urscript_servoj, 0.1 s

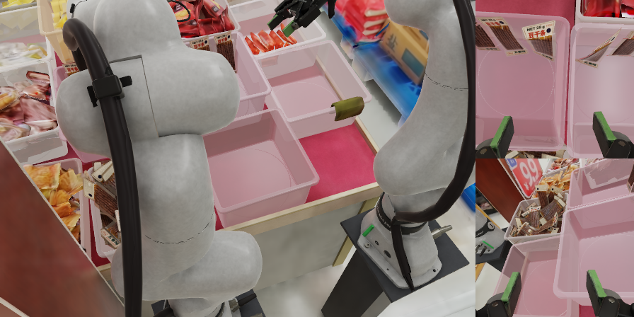R joints -9 18 -7 -105 56 79 -107, 534 -184 385, -22 89 -40, 93 6 -37, 76. L joints -20 2 10 -119 4 140 -10, 629 171 374, 33 -1 -94, -1 -100 1, 90. Camera -283 304 1113, 53 -24 -82, -41 -91 0
servoj([-0.1607, 0.3137, -0.1242, -1.8320, 0.9700, 1.3832, -1.8730]) # right
rq_move(42) # right
servoj([-0.3505, 0.0367, 0.1814, -2.0701, 0.0694, 2.4428, -0.1691]) # left
rq_move(2) # left

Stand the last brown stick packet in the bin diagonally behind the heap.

rq_move(41) # right
servoj([-0.3572, 0.0238, 0.1803, -2.0734, 0.0897, 2.4320, -0.2011]) # left
rq_move(0) # left
